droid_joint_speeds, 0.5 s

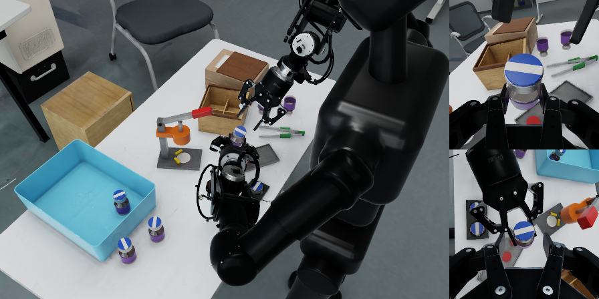R joints 120 -28 -31 121 98 -23 12, 313 -25 223, 34 44 -83, 94 -12 33, 56. L joints -34 28 -25 -98 -34 6 10, 341 -13 141, 38 -85 -38, -92 -31 -23, 42. Camera -55 756 1068, 33 -58 -75, -86 -50 1

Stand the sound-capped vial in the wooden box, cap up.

[-0.23, 0.23, -0.04, -0.22, -0.10, 0.12, 0.06, 0.36, 0.00, 0.00, 0.00, 0.00, 0.00, 0.01, 0.00, 1.00]
